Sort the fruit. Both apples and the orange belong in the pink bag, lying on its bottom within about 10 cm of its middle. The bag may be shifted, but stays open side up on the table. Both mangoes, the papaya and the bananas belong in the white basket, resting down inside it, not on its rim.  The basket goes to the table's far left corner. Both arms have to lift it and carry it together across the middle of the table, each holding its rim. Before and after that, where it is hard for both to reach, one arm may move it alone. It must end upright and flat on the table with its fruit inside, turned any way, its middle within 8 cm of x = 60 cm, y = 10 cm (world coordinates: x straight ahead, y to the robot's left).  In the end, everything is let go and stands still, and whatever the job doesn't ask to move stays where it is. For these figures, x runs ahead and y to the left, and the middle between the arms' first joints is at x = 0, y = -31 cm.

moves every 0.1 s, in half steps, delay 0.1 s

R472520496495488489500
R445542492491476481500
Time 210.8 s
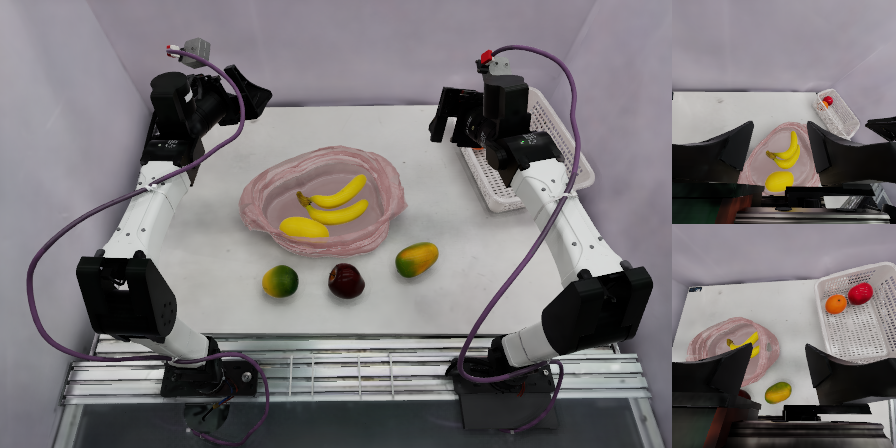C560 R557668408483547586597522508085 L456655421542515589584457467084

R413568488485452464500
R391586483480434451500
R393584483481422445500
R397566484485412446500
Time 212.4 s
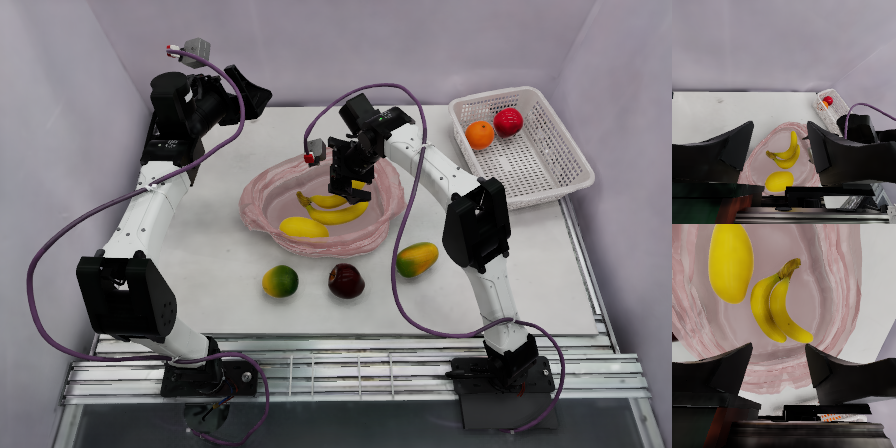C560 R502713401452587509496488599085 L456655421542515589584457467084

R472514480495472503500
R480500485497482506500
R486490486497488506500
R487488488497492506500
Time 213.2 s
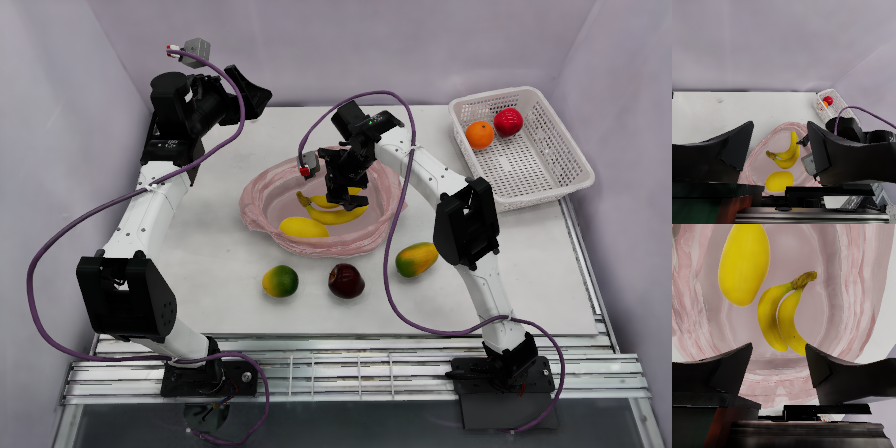C560 R499716400451587501483489598085 L456655421542515589584457467084

R497502492
R501510494
R503510496
R505510497
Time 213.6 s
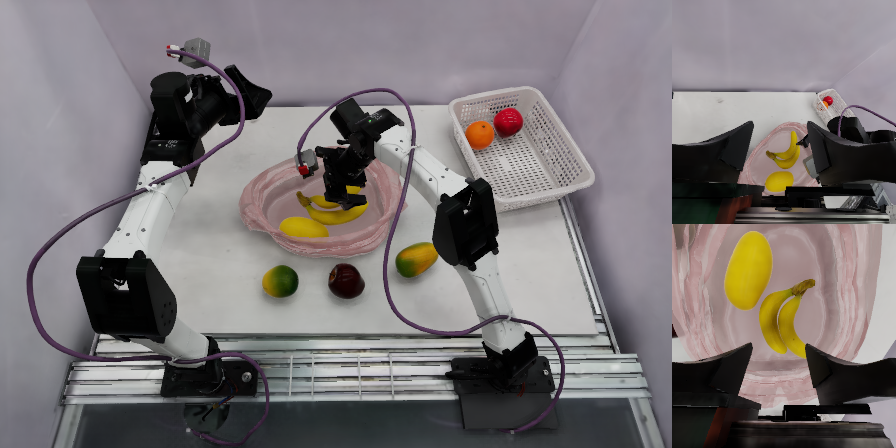C560 R498715399449586500481489598085 L456655421542515589584457467084

R504508499
R504510499
R502504500
R502504500
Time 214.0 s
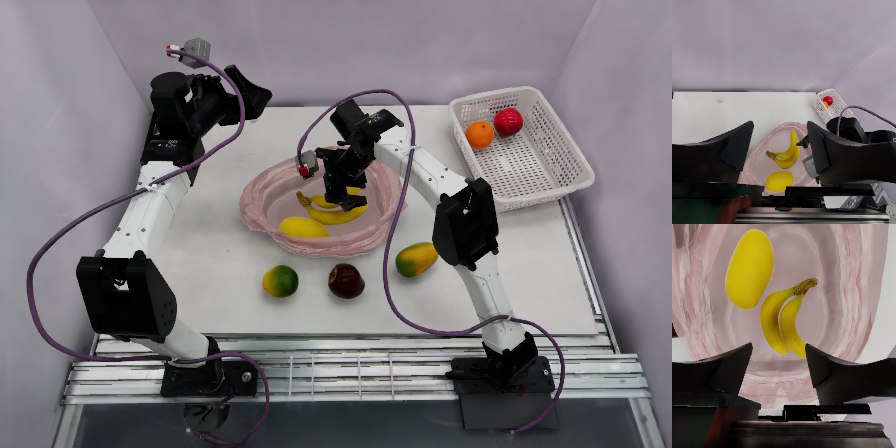C560 R498716398450587499481490598085 L456655421542515589584457467084

hold
hold
R499496504
R499496506
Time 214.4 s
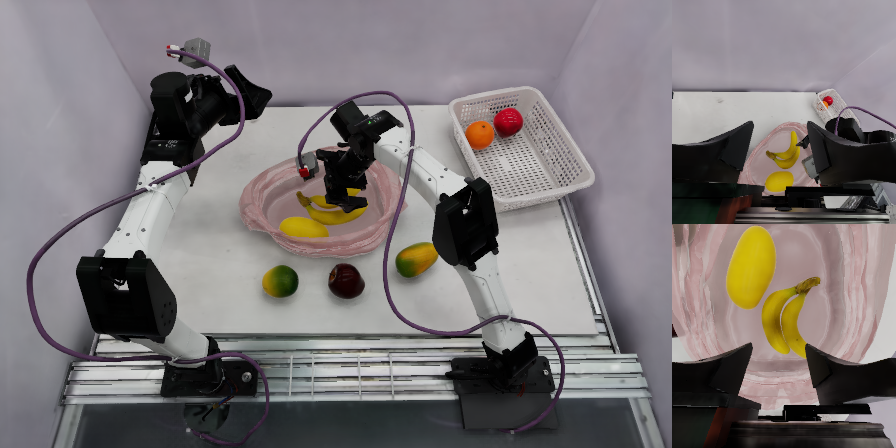C560 R498716398450587499481491598085 L456655421542515589584457467084

R499496506
R499496504
R499496504
R499496504
R486518502
R474540498502496500500
R464576499
R460606501
R465614505
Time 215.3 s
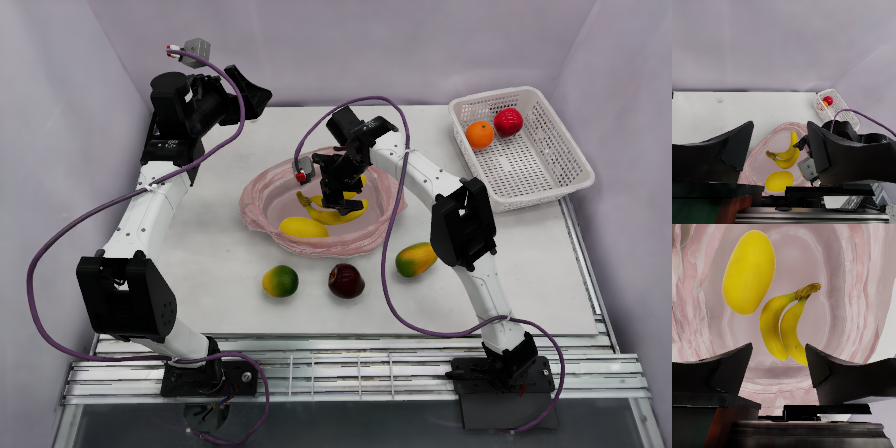C560 R495721398450586498479489597085 L456655421542515589584457467084

R470608512
R480564515
R488530515504504501500
R492506511504504501500
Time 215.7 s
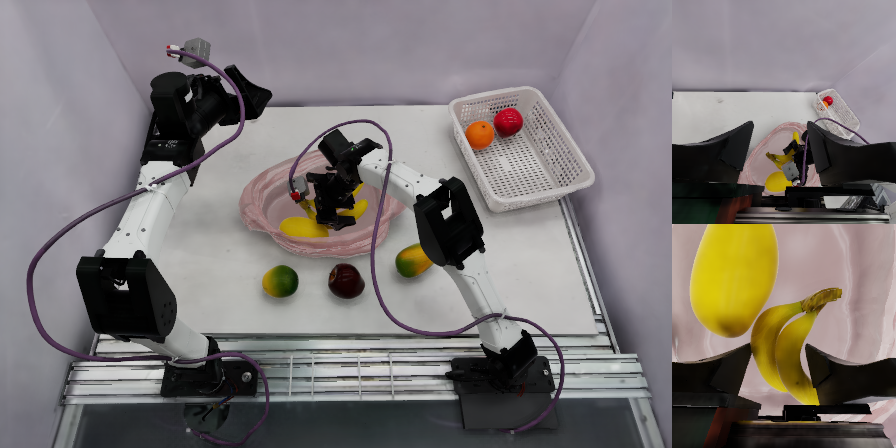C560 R491737398451587496478492597085 L456655421542515589584457467084

R497500508
R499500506
R499500504
hold
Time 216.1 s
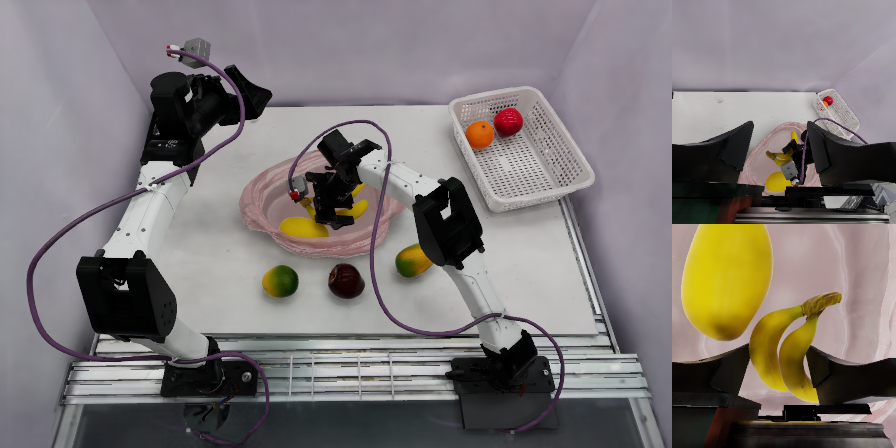C560 R491737398450587497479491597085 L456655421542515589584457467084

hold
R498502502500502500471
R498502502500500500471
R498502502500500500479
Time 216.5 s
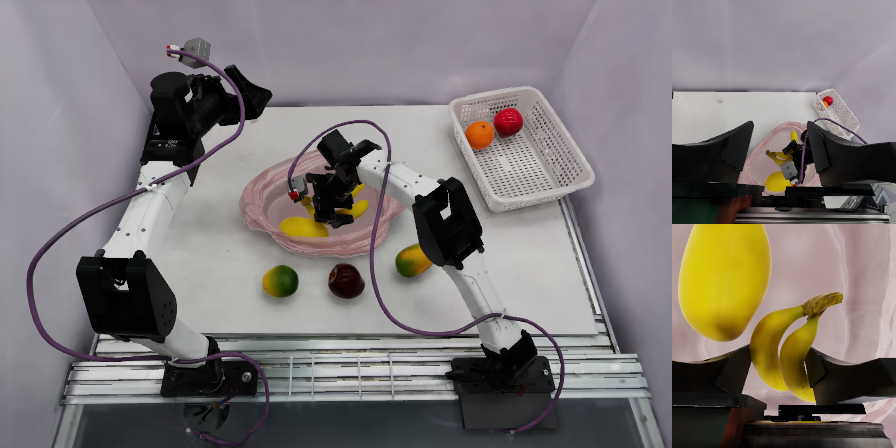C560 R491737399450587498480490597077 L456655421542515589584457467084

R500502502500500500481
R500502500500500500481
R500502500500500500481
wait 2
R503466490
R507432481
R513378467500506498490
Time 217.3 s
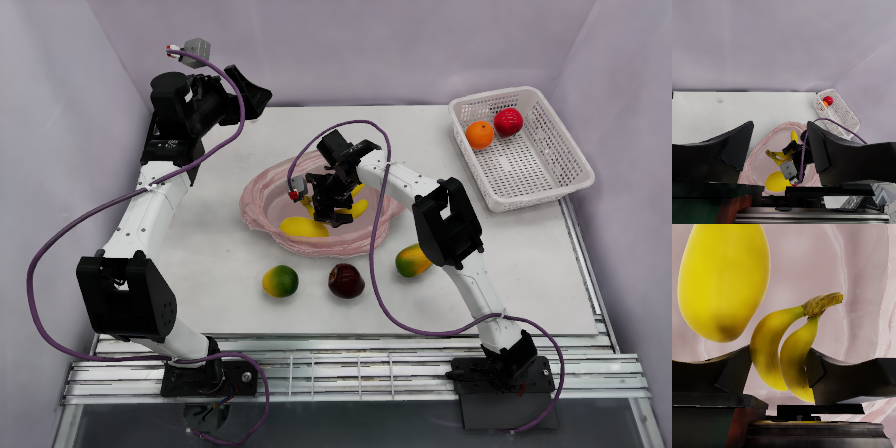C560 R491737398451587498480491598075 L456655421542515589584457467084

R516324456500514498490
R519274450504528499490
R521244446508540501490
R530246442511554508490
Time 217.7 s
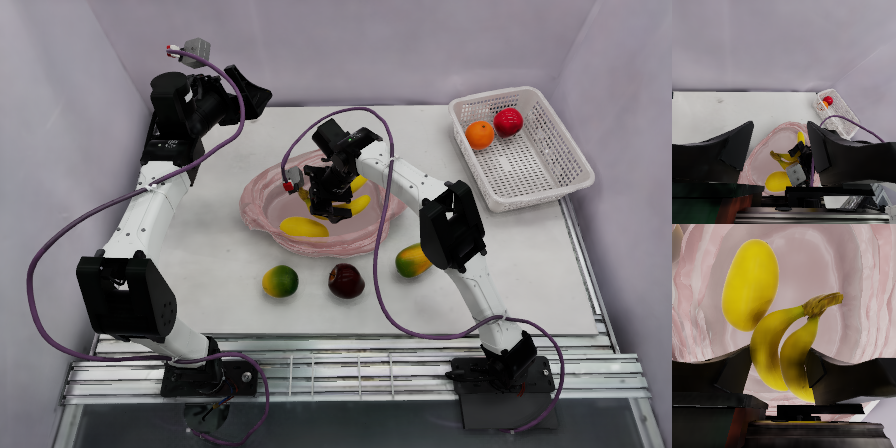C560 R491721395453588501486492599075 L456655421542515589584457467084

R541268435513564512490
R548290432511572520490
R545292439514578528490
R584334475511586524490
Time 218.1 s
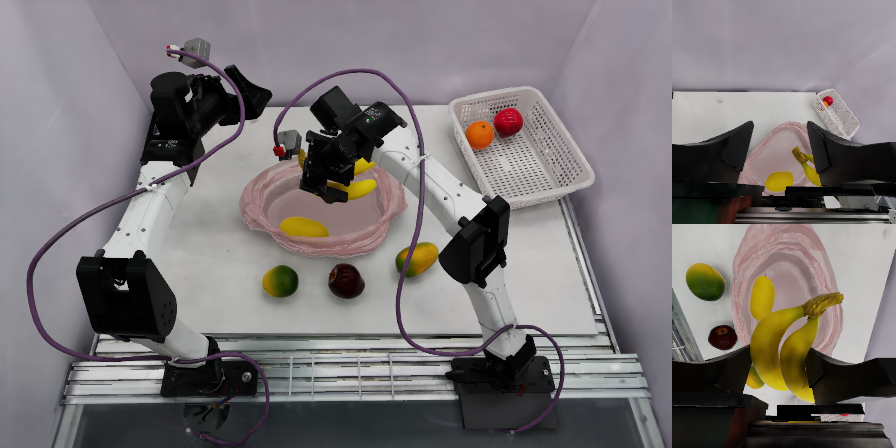C560 R492687387449584521513483598075 L456655421542515589584457467084

R624378509502592514490
R665428547497598508490
R694460575495604503490
R708474577494606499490
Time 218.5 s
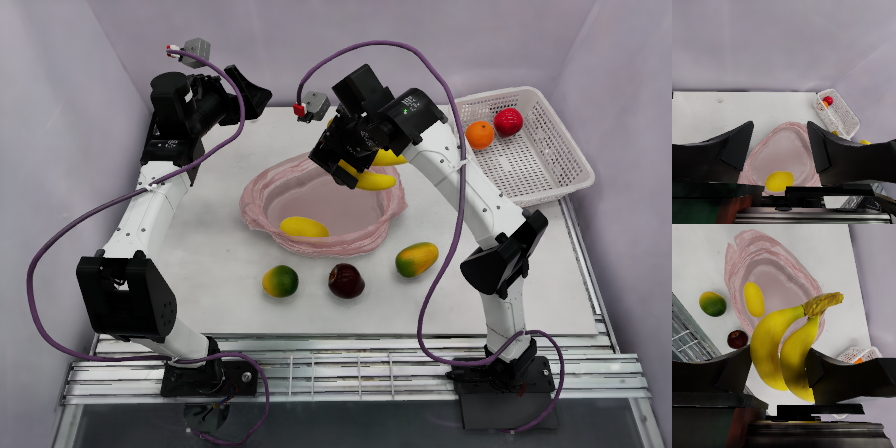C560 R509671391459580544557485581075 L456655421542515589584457467084

R703474568494604499490
R695472563500602502490
R691472564505602505490
R691486568513602506490
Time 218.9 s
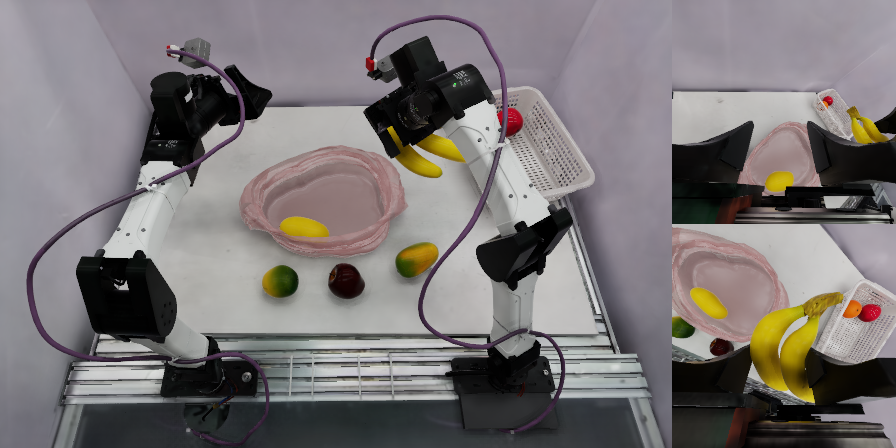C560 R534669401481581556586486549075 L456655421542515589584457467084

R690492570519604507490
R688490574525602507490
R685480576531600508490
R687470582541598510490
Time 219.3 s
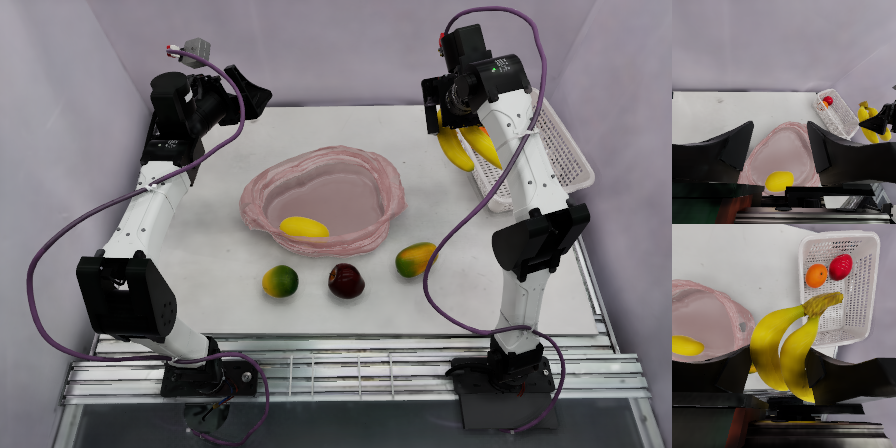C560 R562671412509579561599488502075 L456655421542515589584457467084

R686476586545596508490
R686476590552592507490
R686474588558590506490
R667506579548584504490
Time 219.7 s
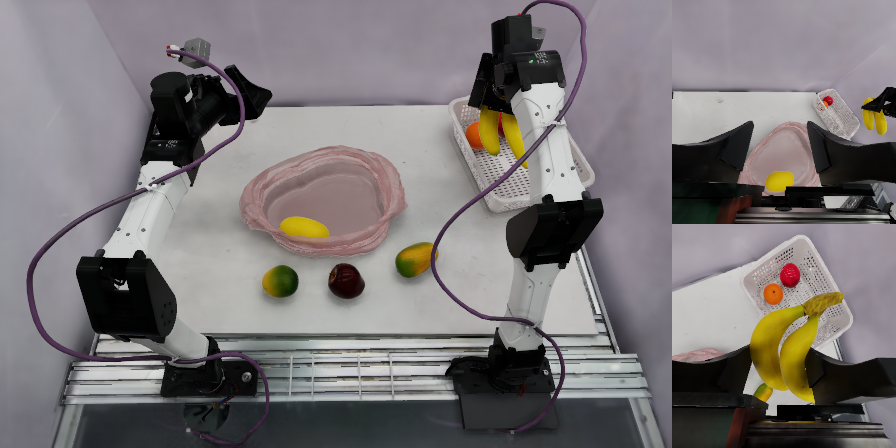C560 R589671423534570563590496456075 L456655421542515589584457467084

R648542569538582505490
R605596547517574506490
R569634530503568508490
R547638512495560507490
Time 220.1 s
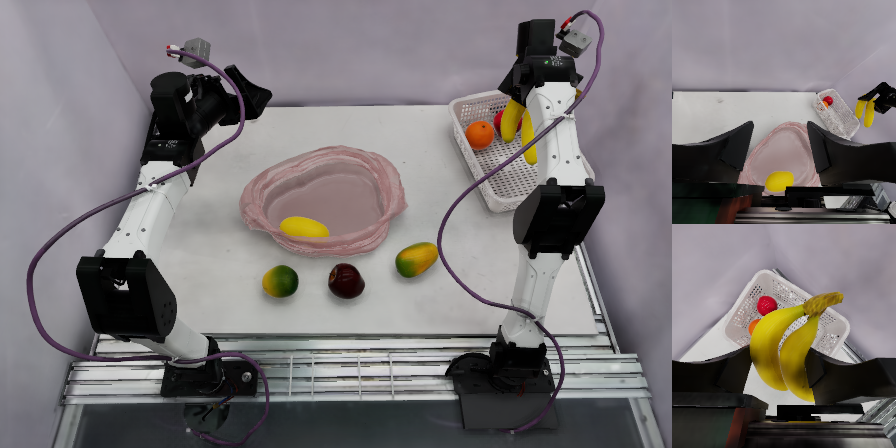C560 R608684434555565553566506425075 L456655421542515589584457467084

R542628504494554503490
R539606495492546501490
R536584489490540499490
R534556488493532495490
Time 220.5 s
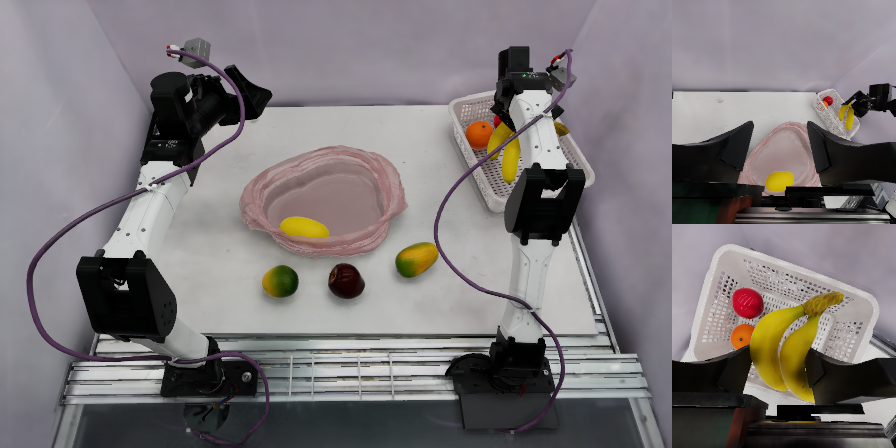C560 R610705436560571538551503414075 L456655421542515589584457467084

R534536488493526493490
R533510482495520491490
R530490484497516492490
R529480482497512492490
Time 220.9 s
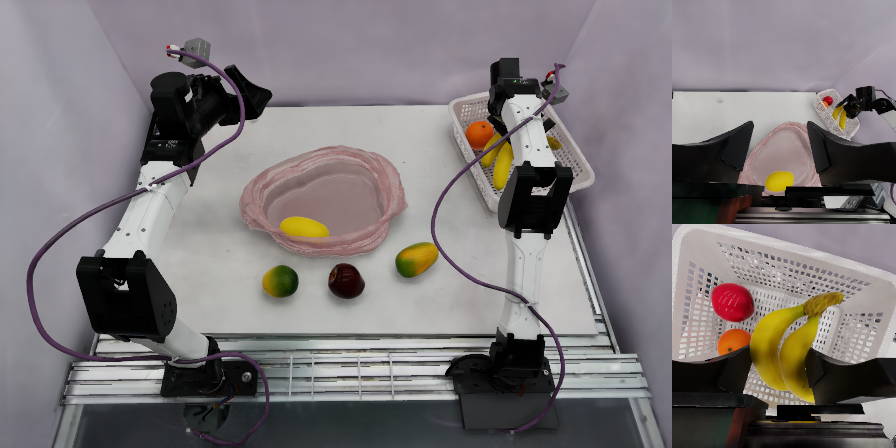C560 R611715437562573530543501410075 L456655421542515589584457467084

R528474484499510490490
R529480482497508490490
R529484480497508490490
R525486481497506492490
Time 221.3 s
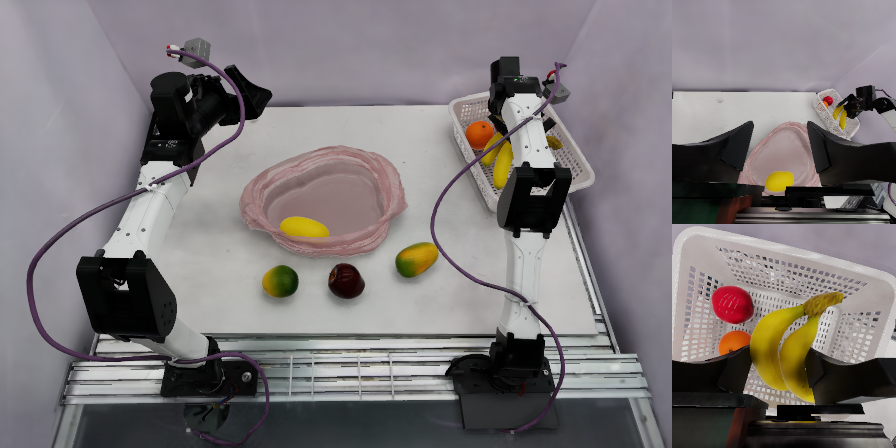C560 R612713437563572529541501409075 L456655421542515589584457467084

R520486485499506494490
R512482489
R503478496
R496480499
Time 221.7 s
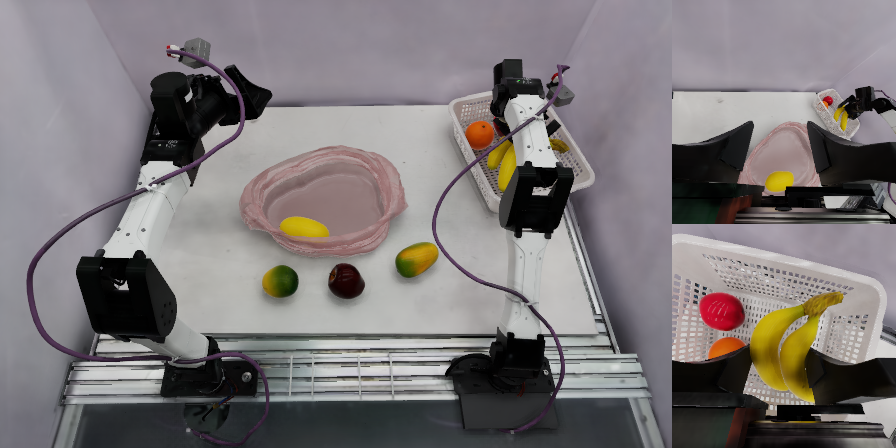C560 R615714434566571525538497408075 L456655421542515589584457467084

R496480501
R496482501
R496490501
R496498501
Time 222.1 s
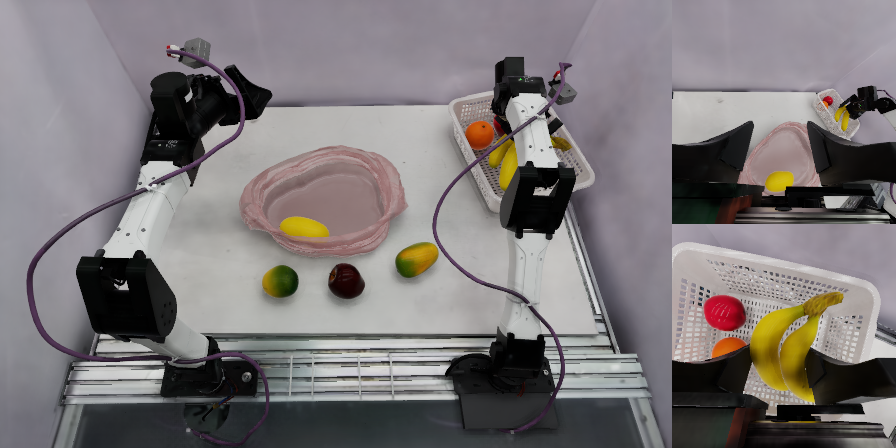C560 R615712434566570526538498408075 L456655421542515589584457467084

R495506503
R495508503
R495508503
R495508503
R497506504
R497506506
R497506504
R497506504
R499506504
R499506504
